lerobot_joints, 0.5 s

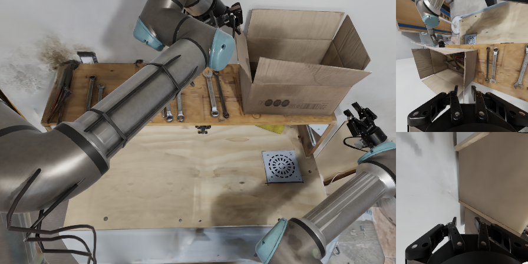R joints 33 -3 34 45 -23 -254, 666 -636 222, 72 58 37, -63 78 0, 54. L joints 53 -67 69 -131 -104 -47, 683 -114 554, 33 -55 -77, 1 82 -58, 40. Camera -7 12 1068, 55 -3 -83, -2 -100 3
{"right_j1.pos": 32.7, "right_j2.pos": -2.9, "right_j3.pos": 33.6, "right_j4.pos": 44.8, "right_j5.pos": -22.7, "right_j6.pos": -254.1, "right_grip.pos": 61, "left_j1.pos": 53.4, "left_j2.pos": -66.6, "left_j3.pos": 69.5, "left_j4.pos": -130.6, "left_j5.pos": -104.0, "left_j6.pos": -46.6, "left_grip.pos": 46}

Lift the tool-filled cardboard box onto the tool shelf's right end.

{"right_j1.pos": 32.7, "right_j2.pos": -2.9, "right_j3.pos": 33.6, "right_j4.pos": 44.9, "right_j5.pos": -22.7, "right_j6.pos": -254.2, "right_grip.pos": 62, "left_j1.pos": 53.9, "left_j2.pos": -68.2, "left_j3.pos": 69.6, "left_j4.pos": -128.8, "left_j5.pos": -104.3, "left_j6.pos": -46.2, "left_grip.pos": 45}
